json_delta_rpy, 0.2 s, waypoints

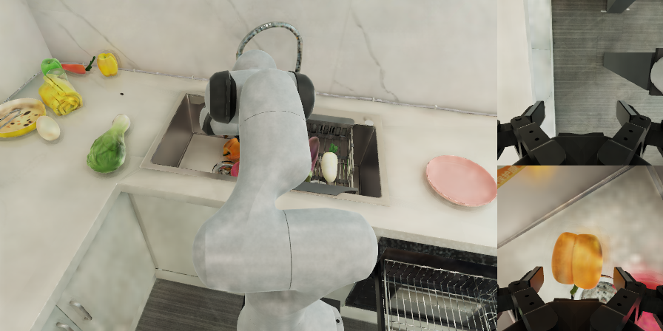R 248 -946 84, 14 -18 -97, -87 45 -21, 82. L 329 249 542, -1 -1 -100, -100 -2 1, 85. Camera 4 -4 1006, 13 -67 -73, -98 -20 1

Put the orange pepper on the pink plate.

{"right": {"position": {"x": 4.4, "y": -6.5, "z": -15.4}, "rotation": {"roll": 0.0, "pitch": 0.0, "yaw": -0.1}, "grip": 1.00}}
